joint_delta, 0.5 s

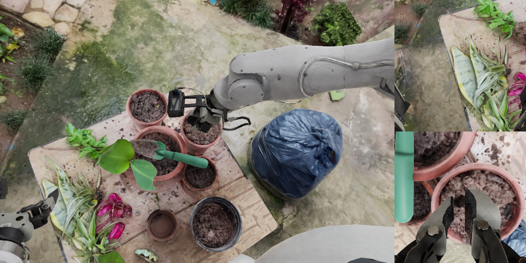R joints 25 -63 -45 -86 16 -9 36, 477 -97 162, 14 32 -94, 85 -52 -6, 11. L joints 84 -85 -118 -117 60 -35 -69, 452 345 229, 79 -23 -58, -27 -96 1, 121. Camera 191 177 890, 32 -33 -89, -47 -87 15

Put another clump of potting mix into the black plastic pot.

R508539531407515489554493
